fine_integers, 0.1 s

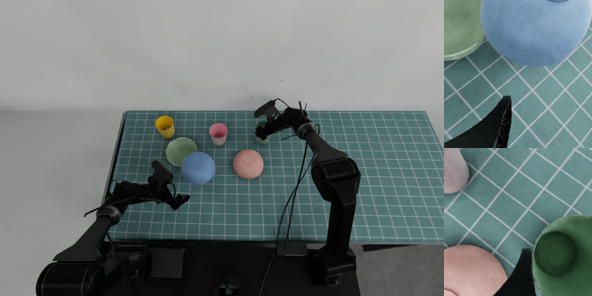R 505 -138 95, 35 30 -89, 64 -77 -1, 77. L 224 192 121, 33 -53 -78, -65 -73 22, 100. Camera -36 16 947, 46 2 -89, 3 -100 -1
50491,-13764,9466,-27323,-9801,-6547,7732,22437,19168,12091,24807,-8503,7199,9962

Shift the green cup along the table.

51062,-14680,9363,-27328,-9644,-6800,7306,22437,19169,12090,24802,-8485,7179,9980
